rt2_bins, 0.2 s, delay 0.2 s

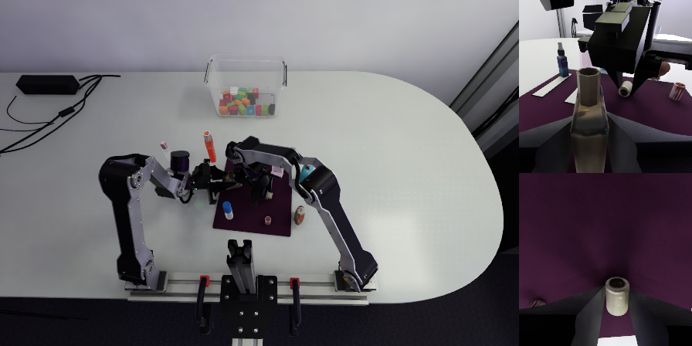R 287 -51 17, -8 -25 -96, 96 -28 0, 21. L 328 68 42, 21 -92 -34, -98 -22 -2, 25. Camera -135 -35 884, 50 1 -86, 0 -100 -1

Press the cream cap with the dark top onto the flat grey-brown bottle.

0 130 133 143 144 123 130 255 128 128 128 128 129 128 255
